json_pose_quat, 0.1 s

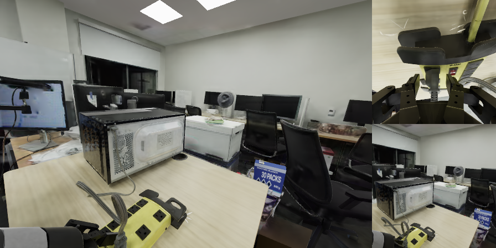R 323 -311 67, 72 8 -69, 1 99 13, 43. Camera 223 -531 376, 80 56 -22, 59 -81 6
{"arm": {"position": [0.323, -0.311, 0.067], "rotation": [0.390, 0.030, 0.918, 0.057], "gripper": 0.043}}

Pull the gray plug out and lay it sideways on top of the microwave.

{"arm": {"position": [0.326, -0.312, 0.067], "rotation": [0.391, 0.029, 0.918, 0.056]}}
